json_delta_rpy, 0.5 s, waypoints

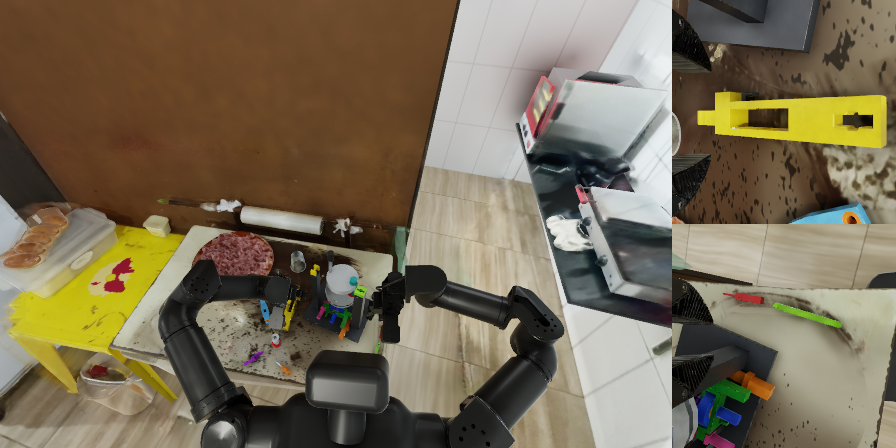R 391 -106 205, 17 11 -98, 0 99 12, 25. L 551 204 69, 49 -7 -87, 14 99 0, 68. Camera -121 26 1207, 68 1 -73, 4 -100 2

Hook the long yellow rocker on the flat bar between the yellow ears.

{"right": {"position": {"x": -0.2, "y": -0.1, "z": -0.3}}, "left": {"position": {"x": 13.1, "y": -1.7, "z": -49.0}, "rotation": {"roll": 0.1, "pitch": 0.2, "yaw": 0.0}, "grip": 0.66}}
